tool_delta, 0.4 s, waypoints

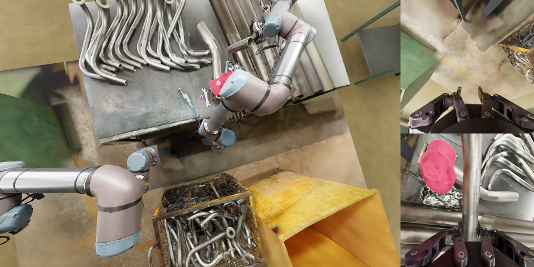R 420 697 690, -6 98 19, -53 -19 82, 39. L -763 661 -358, -29 86 -42, 85 2 -53, 47. Camera 992, 11 99 8, 99 -11 0

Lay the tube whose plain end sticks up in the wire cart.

R417346447498494532461 L500500500500500500499
